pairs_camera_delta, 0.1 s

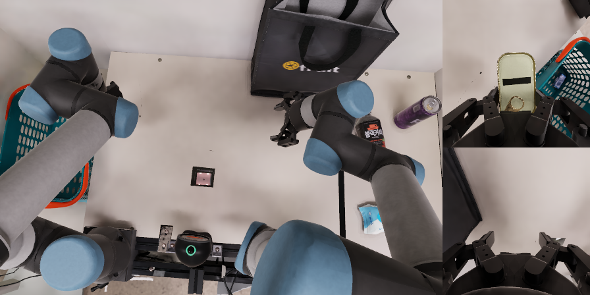R 153 -67 918, -41 11 90, -15 97 -18, 78. L -338 -95 935, -9 41 91, -73 59 -34, 53. Camera 1019, 0 -22 -98

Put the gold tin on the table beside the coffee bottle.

R: position x=-112 y=-13 z=-9 rotation rx=+0.1 ry=-4.4 rz=+4.1 grip=+2 | L: position x=+112 y=+0 z=+16 rotation rx=+0.0 ry=-2.3 rz=-19.4 grip=-40
